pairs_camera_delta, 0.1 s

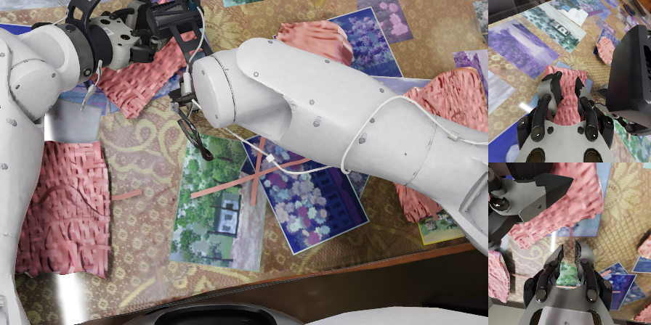R -74 -103 883, -32 -8 94, 90 -34 28, 21. L -117 -193 863, 62 -38 69, 74 58 -35, 21. Camera 865, 18 -22 -96

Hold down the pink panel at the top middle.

R: position x=-2 y=-2 z=+4 rotation rx=+0.0 ry=+0.6 rz=-2.2 grip=+1 | L: position x=-3 y=+3 z=-1 rotation rx=+0.0 ry=-0.1 rz=+0.1 grip=+1
